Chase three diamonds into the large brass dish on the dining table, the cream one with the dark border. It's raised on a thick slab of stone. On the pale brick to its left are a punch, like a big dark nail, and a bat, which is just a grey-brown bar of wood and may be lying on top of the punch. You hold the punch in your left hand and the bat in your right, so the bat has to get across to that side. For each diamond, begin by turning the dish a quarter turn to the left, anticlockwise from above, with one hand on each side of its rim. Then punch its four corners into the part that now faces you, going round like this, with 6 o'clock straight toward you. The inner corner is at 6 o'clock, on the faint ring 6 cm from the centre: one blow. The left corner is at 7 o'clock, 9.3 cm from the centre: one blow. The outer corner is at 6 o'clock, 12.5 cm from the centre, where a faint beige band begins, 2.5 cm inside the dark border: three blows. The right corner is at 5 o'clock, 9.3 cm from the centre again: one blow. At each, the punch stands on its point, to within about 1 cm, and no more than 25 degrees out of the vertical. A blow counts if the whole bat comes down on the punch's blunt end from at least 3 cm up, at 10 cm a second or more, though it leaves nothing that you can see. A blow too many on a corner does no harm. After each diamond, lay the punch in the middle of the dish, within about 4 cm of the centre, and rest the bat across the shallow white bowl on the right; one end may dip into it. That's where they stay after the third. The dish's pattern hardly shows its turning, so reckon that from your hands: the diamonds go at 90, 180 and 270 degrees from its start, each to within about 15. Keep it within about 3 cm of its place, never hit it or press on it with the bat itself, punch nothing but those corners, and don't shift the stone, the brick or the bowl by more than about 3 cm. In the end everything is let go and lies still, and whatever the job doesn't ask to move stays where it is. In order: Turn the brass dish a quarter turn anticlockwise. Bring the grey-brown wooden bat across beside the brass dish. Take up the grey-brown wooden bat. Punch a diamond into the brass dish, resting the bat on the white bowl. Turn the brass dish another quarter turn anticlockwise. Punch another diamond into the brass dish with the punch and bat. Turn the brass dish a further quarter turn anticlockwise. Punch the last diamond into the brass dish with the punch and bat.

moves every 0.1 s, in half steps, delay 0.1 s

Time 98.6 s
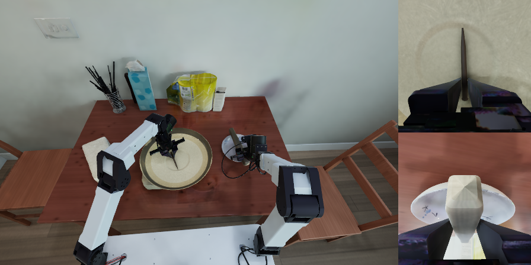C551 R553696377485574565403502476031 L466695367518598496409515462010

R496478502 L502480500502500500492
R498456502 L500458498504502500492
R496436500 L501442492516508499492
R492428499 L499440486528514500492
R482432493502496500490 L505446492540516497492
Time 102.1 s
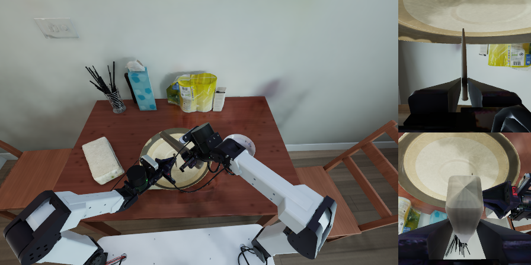C551 R487650343449574544434499425031 L473668351563515576423501563009

R482486499504498502490 L500492500
R484486501504498502490 L500496500
R486488499
R486488497504498502490
R488488499
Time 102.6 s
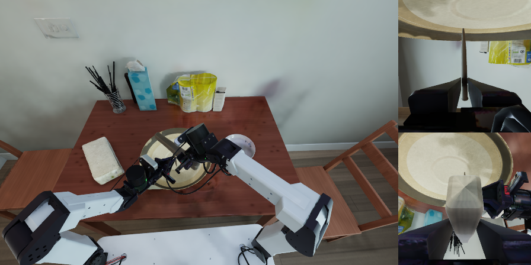C551 R484650342447573543436499423031 L473667351563514576423501564009

R494488504
R498490506
R498490506
R498490506
R500490506
R500492504
R498492504
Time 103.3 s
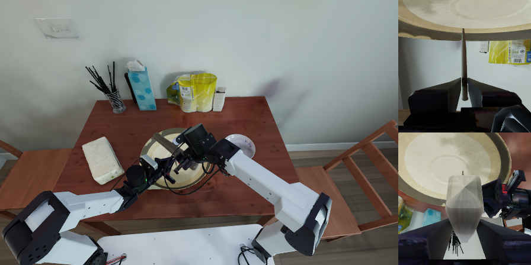C551 R483649341447573543436499423031 L473667351563514576423501564009

R498494502
R500498502
hold
hold
hold
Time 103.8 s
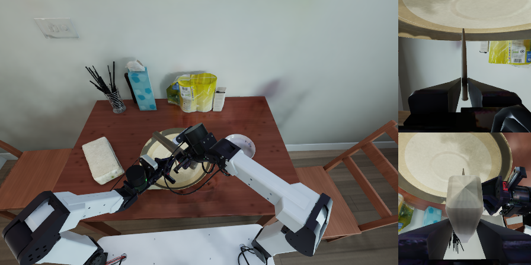C551 R482648342446572544436499423031 L473667351563514576423501564009

hold
R500520500 L498530500
R502540500498502498490 L498560498
R502538500 L498558498
R500546502496502498490 L500526500
R496562502496500496490 L502510502
R496576502495500492490 L500508500
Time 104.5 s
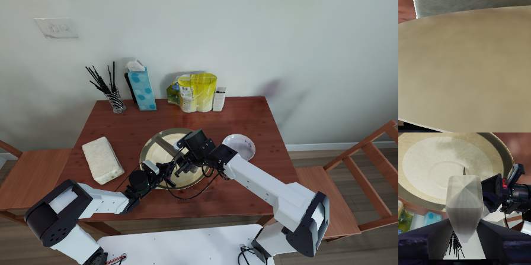C551 R483659341448574543435499424031 L473677351563514576423501564009

R496576502493500491490 L500506498
R498514502500500500490 L498506498
R502466496502500502490 L500506498
R503440490502500502490 L494488496
R493422491506500506490 L488470493
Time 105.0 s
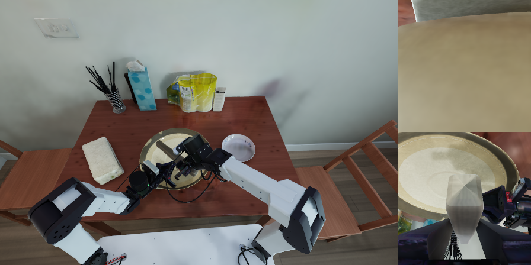C551 R482661342449575543435499424031 L473676351563513576423501564009

R470452476 L465470480
R450482465 L446484468
R454500467 L452494471
R471502478 L469506480
R483502489 L479518487
